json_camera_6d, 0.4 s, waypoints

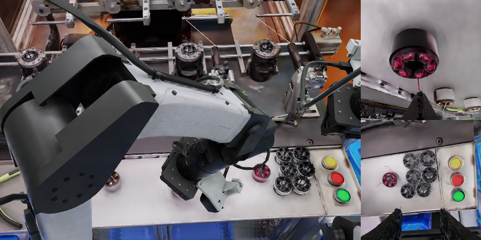R 256 16 538, -8 39 92, 99 16 2, 37. L -25 108 635, -48 36 80, -45 68 -58, 1. Camera 622, 0 -60 -80
{"right": {"position": [0.256, 0.016, 0.538], "rotation": [0.133, -0.909, 0.394, 0.988, 0.155, 0.025], "gripper": 0.037}, "left": {"position": [-0.025, 0.108, 0.635], "rotation": [0.754, 0.635, 0.167, -0.447, 0.682, -0.578], "gripper": 0.001}}

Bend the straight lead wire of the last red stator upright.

{"right": {"position": [0.255, 0.016, 0.538], "rotation": [0.130, -0.910, 0.395, 0.988, 0.153, 0.028], "gripper": 0.037}, "left": {"position": [-0.021, 0.114, 0.641], "rotation": [0.755, 0.634, 0.169, -0.445, 0.683, -0.579], "gripper": 0.000}}
